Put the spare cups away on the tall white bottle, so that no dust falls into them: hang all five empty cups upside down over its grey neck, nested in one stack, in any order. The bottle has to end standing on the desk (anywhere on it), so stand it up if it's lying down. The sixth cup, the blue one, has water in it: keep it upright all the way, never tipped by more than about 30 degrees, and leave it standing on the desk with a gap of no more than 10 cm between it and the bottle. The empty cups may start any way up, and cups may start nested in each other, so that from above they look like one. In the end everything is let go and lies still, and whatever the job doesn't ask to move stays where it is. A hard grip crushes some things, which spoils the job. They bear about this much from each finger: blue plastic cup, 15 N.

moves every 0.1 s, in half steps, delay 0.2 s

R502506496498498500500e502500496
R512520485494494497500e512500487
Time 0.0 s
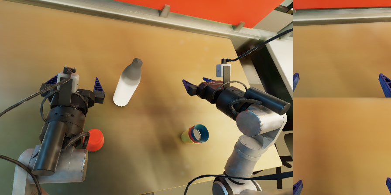C560 R589622337475557578596502530104e616619235 L483624321501527596600498500103e488617190

R528540467491490493500e524500473
R542556451487484490500e533498458
R550562436485480490500e541496447
R558564423483478490500e546490439
R562558411483474492500e549484432
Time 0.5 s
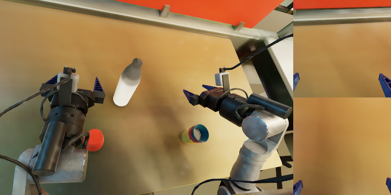C560 R594630329469563571592500540104e620618228 L483624321501527596600498500103e488617190

R562546403487472492500e549478428
R563536399489472493500e548472423
R557522398491472495500e547466427
R550508403495472495500e543462431
R543498411496474498500e538460436
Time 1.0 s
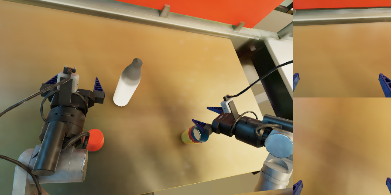C560 R607641305456573553577500563104e632614211 L483624321501527596600498500103e488617190

R534490422498476498500e531462445
R528488437498480498500e524466457
R520490454500486498500e518472468
R513494473500492500500e509482479
R505496489e503492490
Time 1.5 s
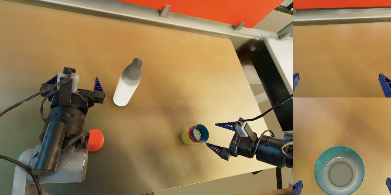C560 R615639286447574541561500579104e641605198 L483624321501527596600498500103e488617190

R502500496
hold
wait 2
R494510503500500498495
R489520509500500498495
R474530517500500500494e505498505
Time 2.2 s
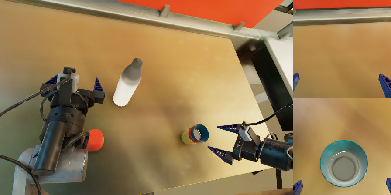C560 R616639284446574540559500580103e642603196 L483624321501527596600498500103e488617190

R469540524498500500494e507500509
R469542518498498500494
R471534519
R478524511
R485514508e508496503
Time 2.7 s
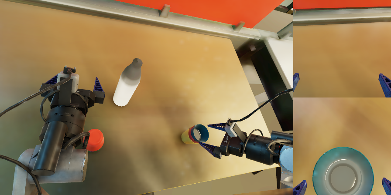C560 R611648288447575540559499581093e642604198 L483624321501527596600498500103e488617190

R491506505500500502495e514492502
R498504500498500500495
R498502502500502500494
R498500502500500500494
R498498502500500502494
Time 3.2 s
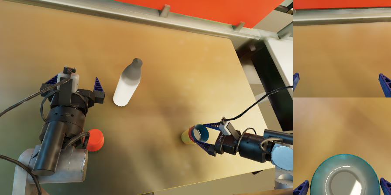C560 R608651289447575539559500580088e642605199 L483624321501527596600498500103e488617190

R498500500500500500494
R502502500500500500494
R498500500500500500494
R500500500500500500494
R500500500500500500494
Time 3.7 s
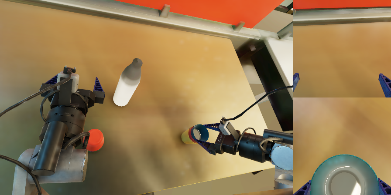C560 R608651290447575539559500581078e642605199 L483624321501527596600498500103e488617190

R500500500500500500494
R500500500500500500494
R500500500500500500495
R500500500500500500507
R500486500
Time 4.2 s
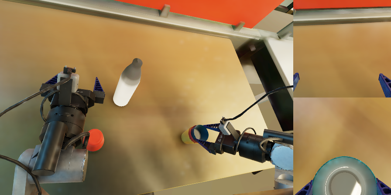C560 R608651290447575539559500580074e642605199 L483624321501527596600498500103e488617190

R500472500
R500448502
R500434502
R501428504
R501428504
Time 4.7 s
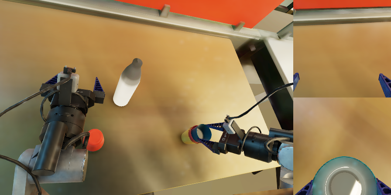C560 R608644289447575539560501580074e645604200 L483624321501527596600498500103e488617190

R501442504
R502458502e531478510
R502478500e522482501
R502494500
hold
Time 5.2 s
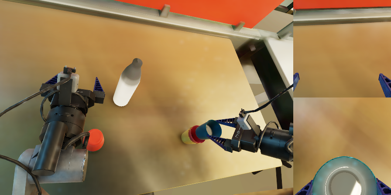C560 R608630290447575539559500580074e652600205 L483624321501527596600498500103e488617190

hold
R489498507502498500500
R480498512502494500500
R461498519500488500500
R448500528500484500500
R438500531500480500500
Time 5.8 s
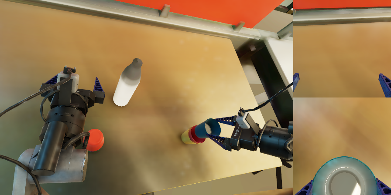C560 R605629291446575538557500582074e653600208 L483624321501527596600498500103e488617190

R436500532500480500500e514498580
R446500526500484500500e512494566
R446500526500484500500
R440500531500482500500
R446498528500484500500
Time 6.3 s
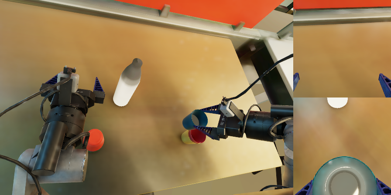C560 R591629298440575529544500590074e655601226 L483624321501527596600498500103e488617190

R448500528500484500500
R442502531500482500500
R448502526500484500500
R449514524500486500500e479496552
R446526528500484500500e473498551
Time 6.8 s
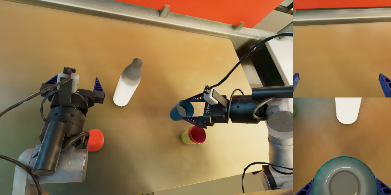C560 R577629306436574520530500595074e651602244 L483624321501527596600498500103e488617190

R461520521500488500500
R468530518500492500500
R466548518500490500500
R470542510498492502500
R476546511498494500500
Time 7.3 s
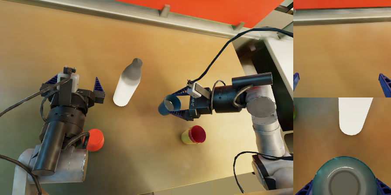C560 R566636312435574514519499598074e645603253 L483624321501527596600498500103e488617190

R474558515500492500500
R477552509498494500500
R483548508498496500500
R483554510500496500500
R487552504
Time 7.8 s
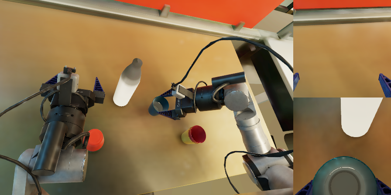C560 R560649315434574509513500599074e639605255 L483624321501527596600498500103e488617190

R492540501500498500500
R496526501
R500520500
R500510500
R500508498e512492503
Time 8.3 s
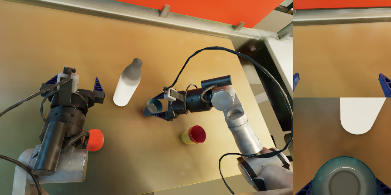C560 R558659316434575508511500599074e636607255 L483624321501527596600498500103e488617190

R498504500500500500530e511492505
R500502500500500500530
R498498500500500500518
hold
hold
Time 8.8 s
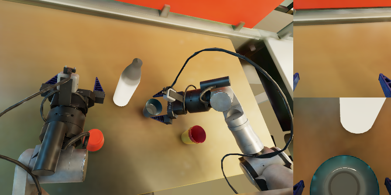C560 R558660316434574508511500599102e637606255 L483624321501527596600498500103e488617190

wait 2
R514480498
R529458498
R534448500
R532448498
R520470499
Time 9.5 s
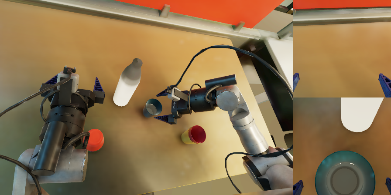C560 R561654315434575507511500599103e640605255 L483624321501527596600498500103e488617190

R506490501
hold
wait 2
L501502490
L503504478500504500500
L507506457498508500500e454472450
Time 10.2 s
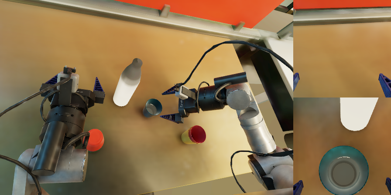C560 R564649315434575508511500599103e643603255 L483624321501527596600498500103e487617189

L507508440498510502500e446458433
L513512431498512504500
L511514427498512502500
L511512431498512500500
L511512431498512502500
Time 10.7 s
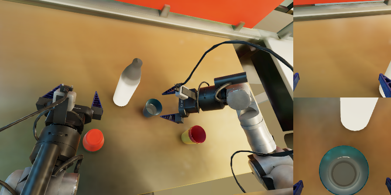C560 R564649315434575508511500599103e643603255 L485626308508528596600499492103e479608176

L511512429498512502500
L511514425496512501500
L508510451496508501500
L508512453498508500500
L510512439500512500500
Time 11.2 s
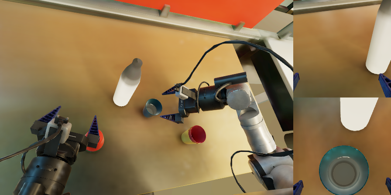C560 R564649315434575508511500599103e643603255 L487629291517530594598500482103e469590161

L509524425496512501500
L506516454496506501500
L505526458496510501500
L506534448498516502500
L505542446494514501500
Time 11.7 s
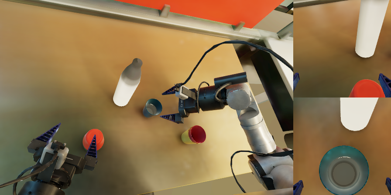C560 R564649315434575508511500599103e643603255 L489631278525530592596500474103e461575157

L503550458494516501500
L502562464496518501500
L500560470496516501500
L500562480496518501500
L500564488498518502500
